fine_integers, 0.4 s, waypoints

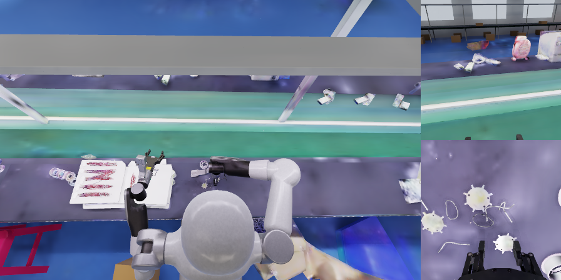R 357 -33 37, 1 -1 -100, 100 -1 1, 43. L 467 321 228, 95 -13 -28, -13 -99 0, 69. Camera 54 23 1224, 45 -2 -89, 0 -100 2
35683,-3280,3707,22248,21981,-64,4344,46689,32053,22786,24512,-1653,18313,6940

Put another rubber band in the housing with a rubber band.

33275,-262,3790,24601,19547,-115,4335,46687,32050,22784,24509,-1654,18316,6940
